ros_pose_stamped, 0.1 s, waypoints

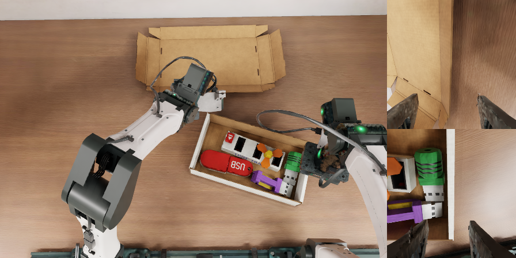R 210 -257 114, 0 -1 -100, -33 -94 1, 39. L 442 56 71, 57 1 -82, -82 0 -57, 60. Camera 33 30 886, 35 1 -94, -1 -100 -1
right_pose: {position: {x: 0.2105, y: -0.2574, z: 0.1142}, orientation: {x: 0.986, y: -0.169, z: 0.003, w: 0.006}}
right_gripper: {position: 0.0395}
left_pose: {position: {x: 0.4424, y: 0.0564, z: 0.0708}, orientation: {x: -0.677, y: 0.674, z: -0.206, w: 0.213}}
left_gripper: {position: 0.0598}

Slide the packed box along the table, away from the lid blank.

right_pose: {position: {x: 0.2078, y: -0.2567, z: 0.0889}, orientation: {x: 0.986, y: -0.164, z: -0.005, w: 0.002}}
right_gripper: {position: 0.0397}
left_pose: {position: {x: 0.4420, y: 0.0557, z: 0.0707}, orientation: {x: -0.681, y: 0.670, z: -0.205, w: 0.215}}
